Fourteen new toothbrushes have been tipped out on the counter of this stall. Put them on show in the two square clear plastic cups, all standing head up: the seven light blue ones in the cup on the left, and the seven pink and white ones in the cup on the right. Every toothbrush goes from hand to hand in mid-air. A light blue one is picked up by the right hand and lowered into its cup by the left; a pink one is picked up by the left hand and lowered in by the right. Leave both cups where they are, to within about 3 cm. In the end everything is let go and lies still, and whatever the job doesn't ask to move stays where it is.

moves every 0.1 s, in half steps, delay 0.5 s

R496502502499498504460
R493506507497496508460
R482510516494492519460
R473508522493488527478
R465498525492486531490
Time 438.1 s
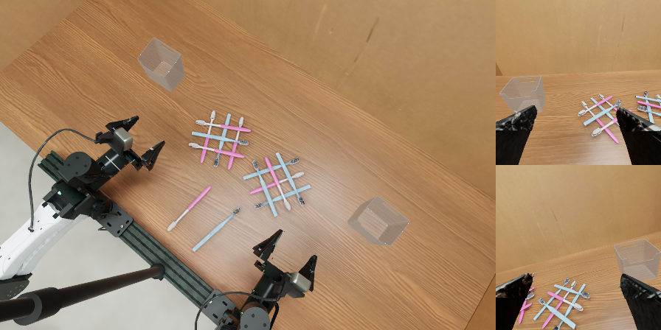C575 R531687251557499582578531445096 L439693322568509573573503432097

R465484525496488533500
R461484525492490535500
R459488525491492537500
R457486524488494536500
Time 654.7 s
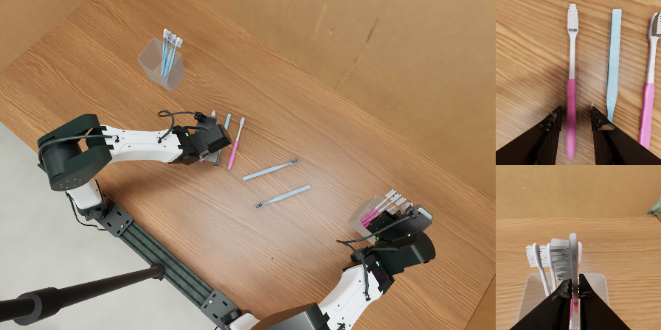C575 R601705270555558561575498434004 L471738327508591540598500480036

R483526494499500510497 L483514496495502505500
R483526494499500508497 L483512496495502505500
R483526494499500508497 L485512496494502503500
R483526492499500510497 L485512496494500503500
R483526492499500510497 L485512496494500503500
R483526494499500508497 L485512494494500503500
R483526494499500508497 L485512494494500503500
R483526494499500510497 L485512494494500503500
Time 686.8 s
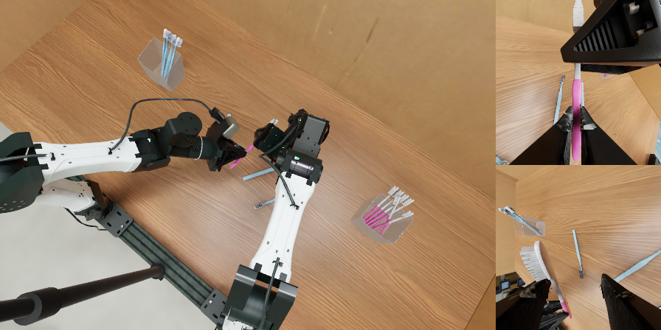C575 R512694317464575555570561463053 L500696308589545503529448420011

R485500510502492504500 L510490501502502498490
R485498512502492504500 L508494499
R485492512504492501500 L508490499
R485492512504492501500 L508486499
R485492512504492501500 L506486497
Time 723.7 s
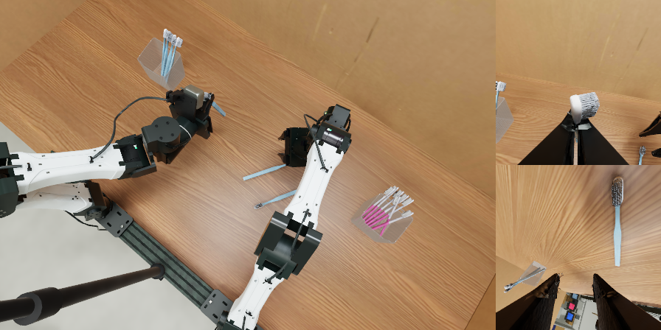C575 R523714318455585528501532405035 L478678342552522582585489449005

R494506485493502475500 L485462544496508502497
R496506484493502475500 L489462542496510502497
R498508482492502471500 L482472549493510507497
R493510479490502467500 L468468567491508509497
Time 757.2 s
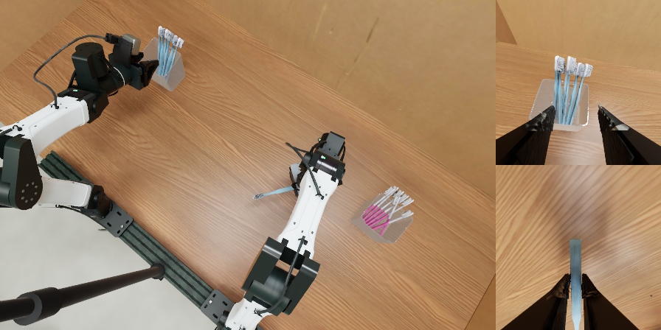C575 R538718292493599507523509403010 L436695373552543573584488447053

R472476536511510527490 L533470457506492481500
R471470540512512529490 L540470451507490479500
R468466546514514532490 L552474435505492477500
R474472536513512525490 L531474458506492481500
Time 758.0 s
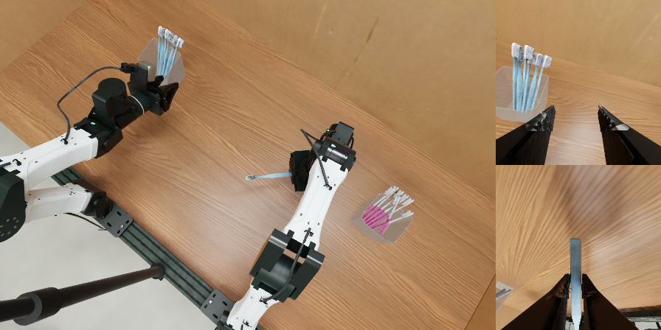C575 R532715299471595512510516402010 L450694356557535574582476448054

R469476538513510527490 L525480462502486482500
R467472544514512528490 L532486454502486484500
R466472553516514532490 L545492442502488482500
R471474542513510527490 L525498462500488486500
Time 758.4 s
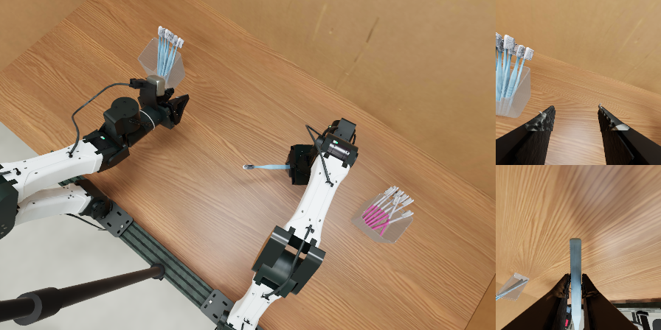C575 R529713304462591518501520402010 L458693347559530575580470449054

R469474540513510527490 L524496465500486486500
R467470543514510528490 L535482457502486482500
R464470547514512532490 L551478443503490479500
R467472539511508527490 L538474463504488481500
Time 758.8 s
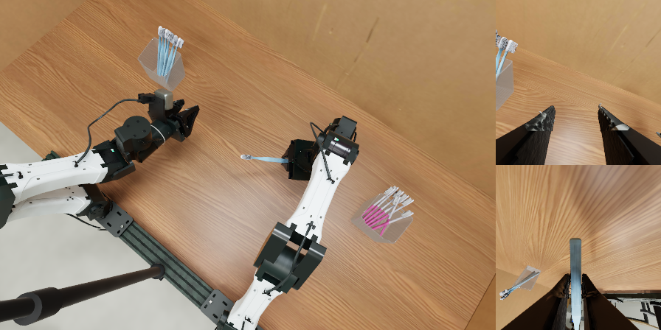C575 R525711309452584524491523403010 L467692337560524576578463450054

R464472537511506525490 L538468463503486477500
R463470539511504523490 L545460454505486473500
R459470542513504523490 L557460440502488471500
R464474535510502519490 L539464461503488477500
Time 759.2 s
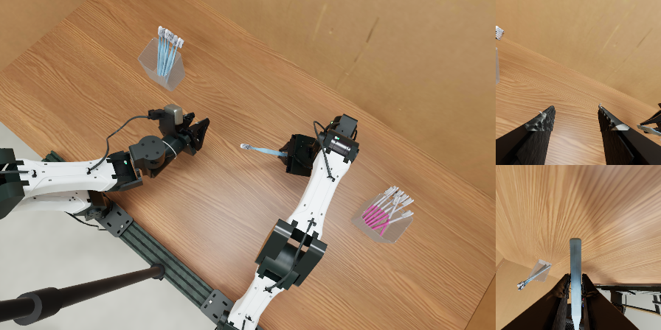C575 R523710313445578531481525405010 L473695329560522577577459452054

R467476526508500513490 L539464461503488475500
R471478524505498509490 L547466454503488475500
R471478526507498507490 L561470438501490476500
R475478523507496507490 L541470458501490480500
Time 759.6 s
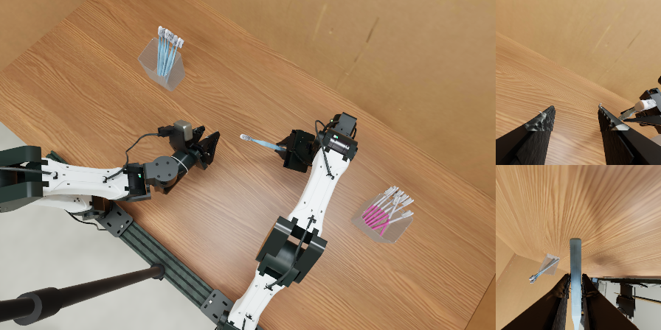C575 R521709317440572536475525407010 L480695320559517579575454453054

R478480517507496507490 L547470492501490478500
R482482514507496507490 L561470518503490477500
R481482510507496507490 L575476521504494481500
R479482511507496505490 L561482535503496490500
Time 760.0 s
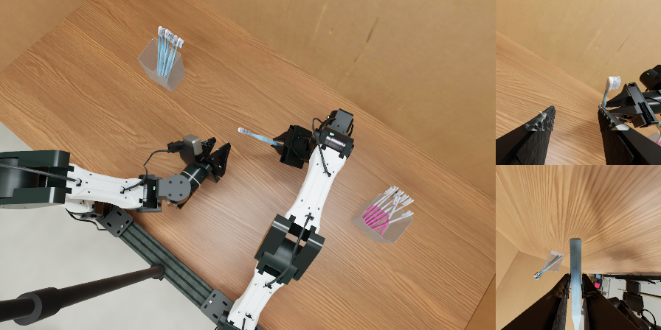C575 R519708320439570537472525407010 L488694312558511581573448455054

R481482508505496505490 L549482540
R481484508505496505490 L541478539504502498500
R481482508507496505490 L537480523504506498500
R484490504505496505490 L534480516504506499500
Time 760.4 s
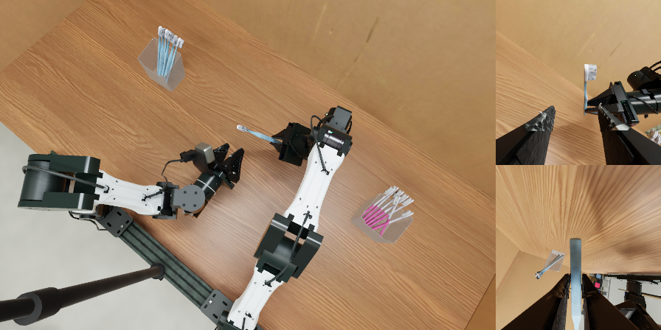C575 R518707321439570537472525407010 L497693312555505583569441458054

R488496500504496503490 L534482514504506499500
R492500497502496504490 L532480514504506499500
R491502495502496504490 L528480511504506498500
R491502495502496504490 L525480509504504498500
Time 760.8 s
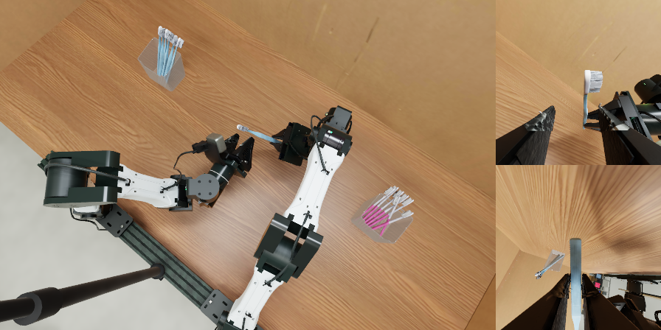C575 R518707321439570537472525407010 L501693318552505585570440461054

R489502495502494504490 L525480509
R488498498504494503490 L523478505
R488498498504494503490 L520478501
R488498498502496504490 L516484496
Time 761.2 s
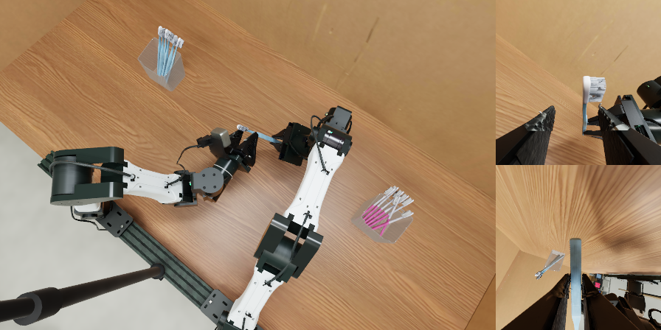C575 R518707321439570537472525407010 L503693321553505585570440460054

R488498498502496504490 L511490495502504500500
R488498498502496504490 L511490495
R490498497502496504490 L511488495
R490498497502496504490 L511488495
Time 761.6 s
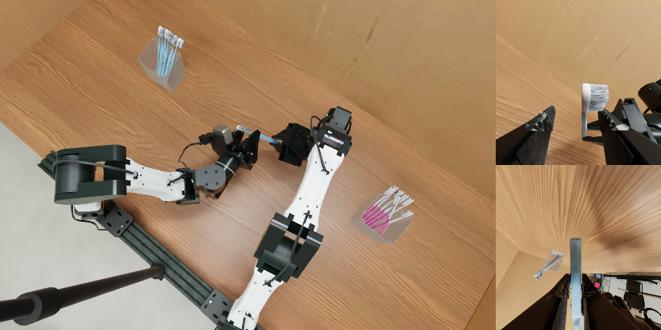C575 R518708321439570537472525407010 L504693323553505585570440460054

R490496499504496503490 L511488495
R490496499504496503490 L511488495
R492494499504496503490 L510488497
R492492501504496503490 L508488497
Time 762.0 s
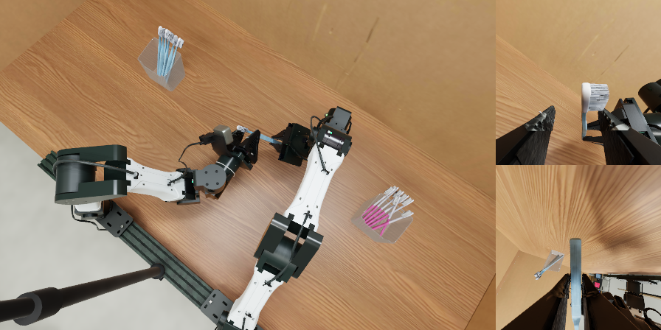C575 R518708321438570537472525407010 L504694323553505585570440460054

R492492501504496503490 L508488497
R492492501504496503490 L508488497
R492492501504496503490 L508488497
R490492503504496503490 L506488497
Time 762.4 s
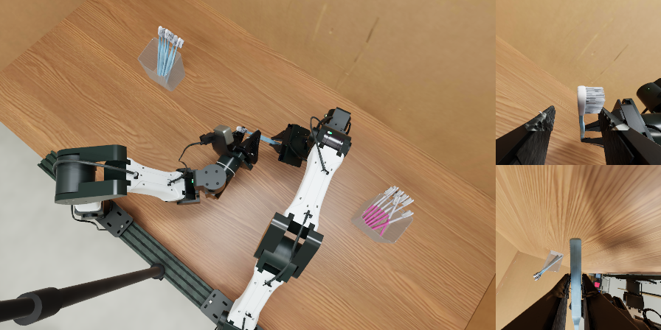C575 R518709320438570536472524407010 L505694323553505584569441459054

R490492501504496503490 L506488497
R492492501504496503490 L506490497
R492492501504496503490 L504490498
R492492501504496503490 L504490498
R490492503 L504492498
R490492501 L504492498
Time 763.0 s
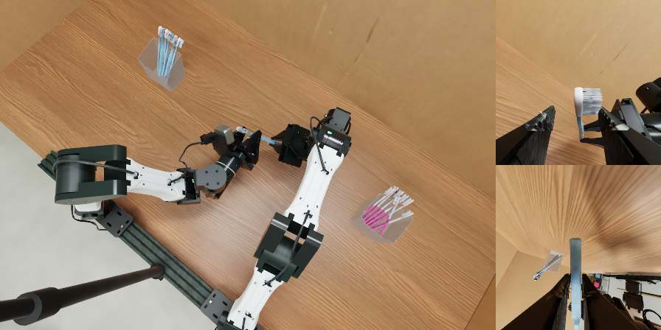C575 R518709320438570536473525407010 L505693323554505584569441459054

R492492503 L504492499
R494492501 L504492499
R494492501 L504492498
R494492503 L504492498
R492492503 L504492498
R492492503 L504492498
R494492503 L504492498
R494492501 L504492499
R494492503 L502494500
R492492503 L500496500
R492492503
R494492503
R494492503 L500496500500500498460
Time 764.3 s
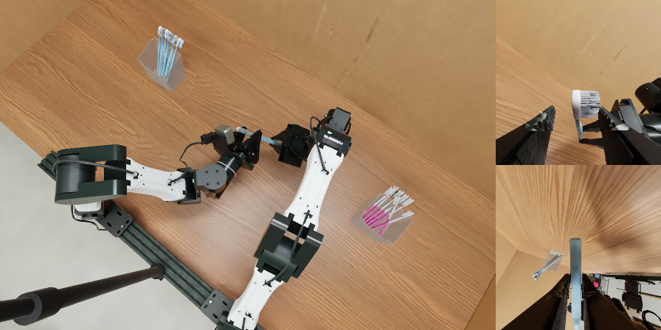C575 R518709320438570536474525407010 L506693323554504584569441459054

R494492503 L500496500500500498460
R494492503 L500498500500500498468
R494492503 L502498500500500498486
R494492503 L500498502
R494492503
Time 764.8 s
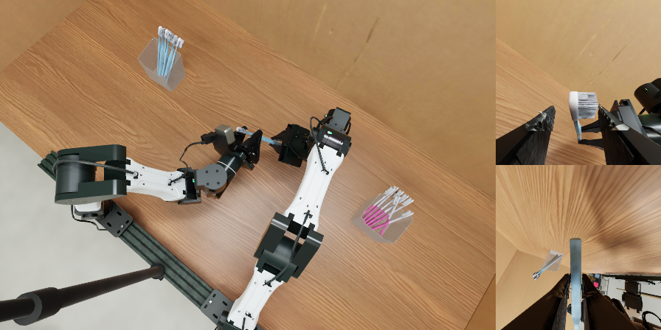C575 R518709320438570536474525407010 L506693323554504584569441459033

R494492503
R494492503 L500500502
R496492502502500502520
R498492502502500502520
